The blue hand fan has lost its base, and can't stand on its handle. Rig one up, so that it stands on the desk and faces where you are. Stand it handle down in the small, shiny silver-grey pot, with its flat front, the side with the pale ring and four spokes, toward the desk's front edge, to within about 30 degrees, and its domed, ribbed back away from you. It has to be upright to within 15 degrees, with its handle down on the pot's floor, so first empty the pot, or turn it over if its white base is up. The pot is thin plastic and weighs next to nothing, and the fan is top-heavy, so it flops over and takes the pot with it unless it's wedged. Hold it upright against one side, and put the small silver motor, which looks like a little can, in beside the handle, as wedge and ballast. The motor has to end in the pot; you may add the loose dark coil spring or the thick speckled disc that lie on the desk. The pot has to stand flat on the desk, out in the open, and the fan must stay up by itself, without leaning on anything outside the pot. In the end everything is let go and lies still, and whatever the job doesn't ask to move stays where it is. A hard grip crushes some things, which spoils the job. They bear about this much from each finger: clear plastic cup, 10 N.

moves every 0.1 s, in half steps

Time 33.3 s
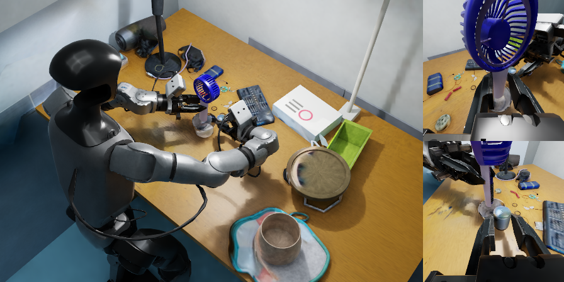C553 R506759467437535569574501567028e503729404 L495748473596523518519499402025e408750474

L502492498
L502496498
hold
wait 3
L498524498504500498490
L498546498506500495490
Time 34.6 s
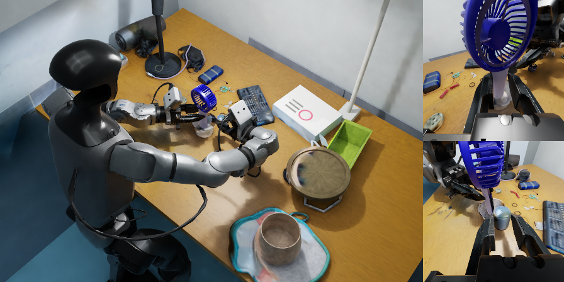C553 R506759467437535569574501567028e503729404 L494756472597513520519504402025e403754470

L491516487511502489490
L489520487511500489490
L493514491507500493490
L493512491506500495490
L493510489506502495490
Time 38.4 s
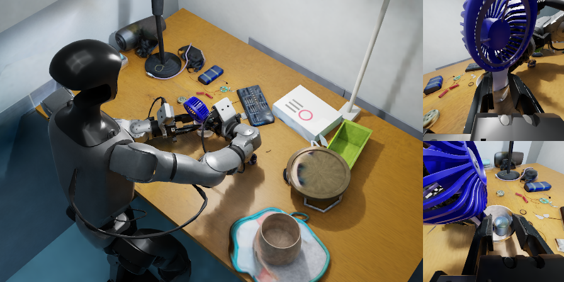C553 R496765476438534570575501566032e500733407 L491761469598497520521515403025e399757464

hold
R513492489
R526484477
R535476468 L502500502494502505490
R535472472 L504502504493502509490
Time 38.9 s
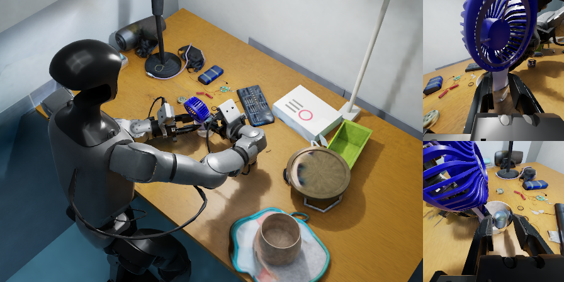C553 R500764472438536570575500567032e501731405 L491761469598498520520514403025e399757464

R532476477 L504500504491500509490
R524480483 L502500504491500507490
R521482488 L503500506491500507490
R519482490 L503500506491500509490
R517484492 L503500506493500509490
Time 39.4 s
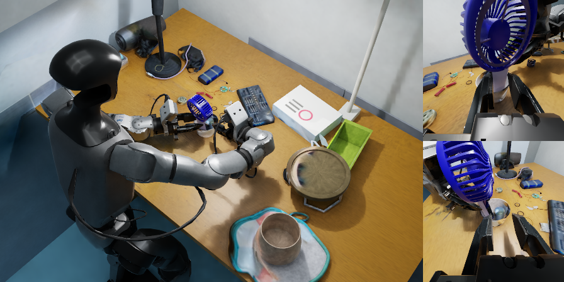C553 R504761468437536569575502567032e502730403 L492762469598505519519509402025e400756465

R517484492 L501500506493500509490
R516484494 L501500506495500507490
R516484494 L501500506495500507490
R516482494 L501500506495498507490
R514486497 L500500504494498505490
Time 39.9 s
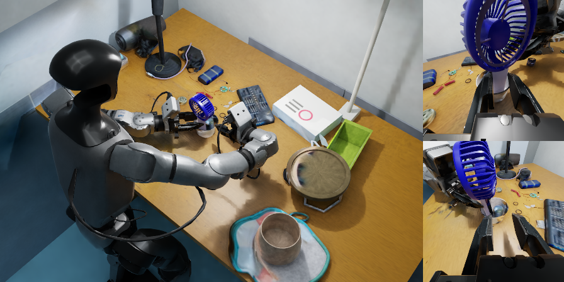C553 R506760466437535569575502567032e502729403 L493762470598510519518506402025e401755467

R510488499
R506490501
R502490502
R502490502
R502490502
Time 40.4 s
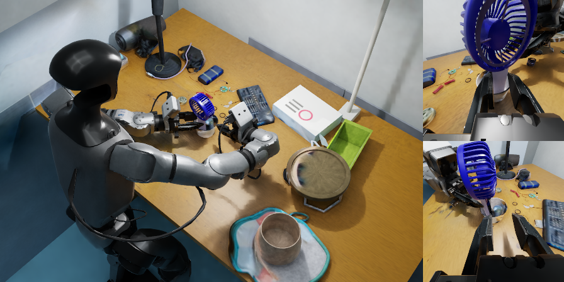C553 R506759466438535570575501566032e503729403 L493762470598511519518505402025e401755467

R502494502
R502496502
hold
hold
hold
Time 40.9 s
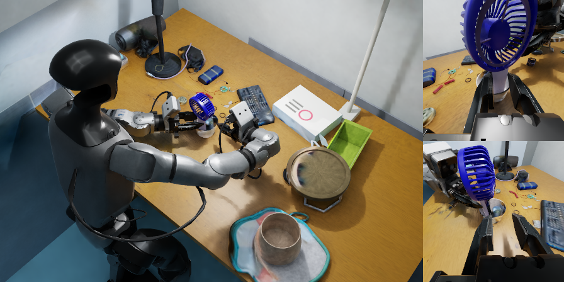C553 R507758466438535570575501566032e503729403 L493762470598511519519505402025e401755467

hold
L500500502500500500528
L500500502500500500528
L500500500500500500523
L500500500500500500505
hold
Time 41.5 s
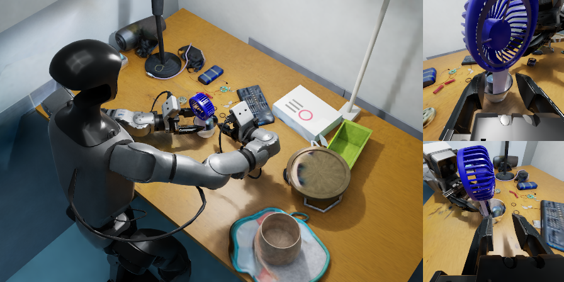C553 R507758466438535570575501566032e503729403 L493762470597511519519505402051e400755467

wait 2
L480498498
L461496496
L449494493
L455488491
L461488492
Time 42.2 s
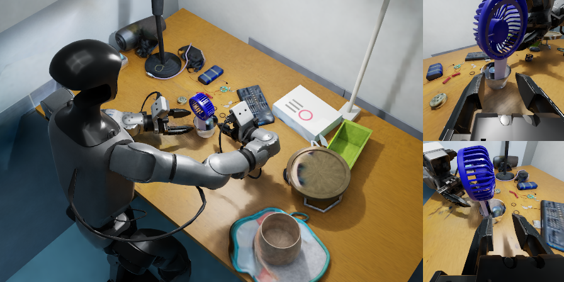C553 R507758466438534570575501566032e503729403 L485762469597512519519505402051e394754467

L471488495
L478492496
L479494496
L481496496
L484498498
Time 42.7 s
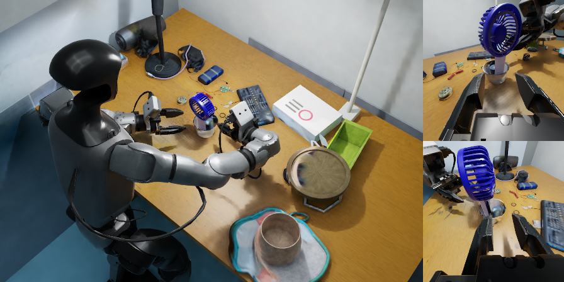C553 R507758466438534570575501566032e503729403 L480760468597512519519505402051e388752466

L486498497
L486498497
L486498497
L488500499
L492500499
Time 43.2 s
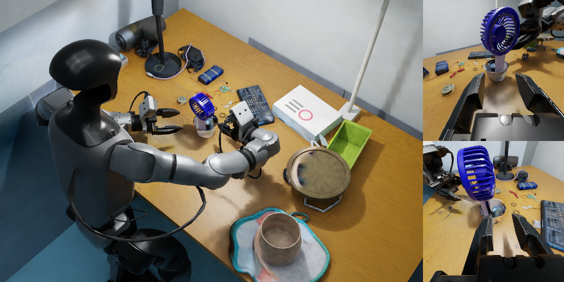C553 R507758466438534570575501566032e503729403 L477760468597511519519504402051e386750466

L496500500
hold
hold
L498502498
hold
hold
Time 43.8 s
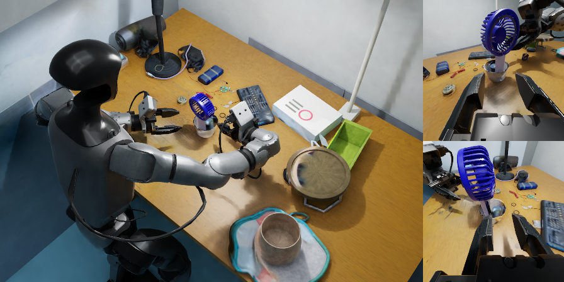C553 R507758466438534570575501566032e503729403 L477760468598511519519504402051e385750466

hold
hold
hold
hold
hold
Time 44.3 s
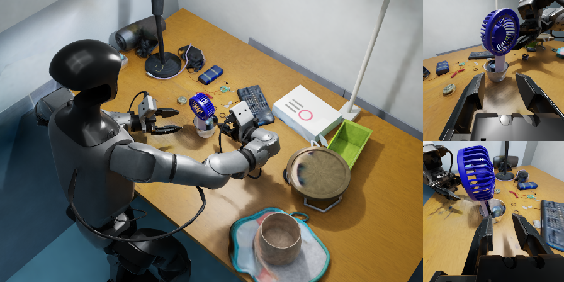C553 R507758466438534570575501566032e503729403 L477760468597511519519504402051e385750466

hold
hold
hold
hold
hold
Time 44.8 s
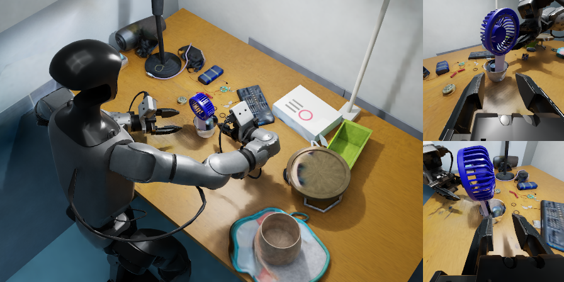C553 R507758466438534570575501566032e503729403 L477760468597511519519504402051e385750466

hold
hold
hold
hold
hold
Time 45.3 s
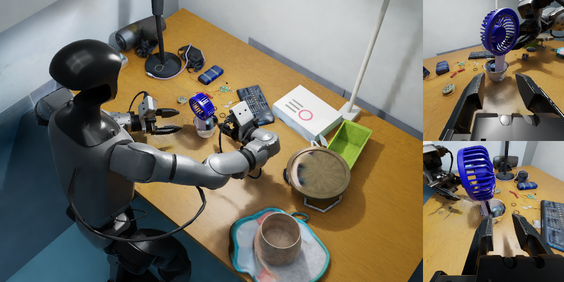C553 R507758466438534570575501566032e503729403 L477760468597511519519504402051e385750466

done
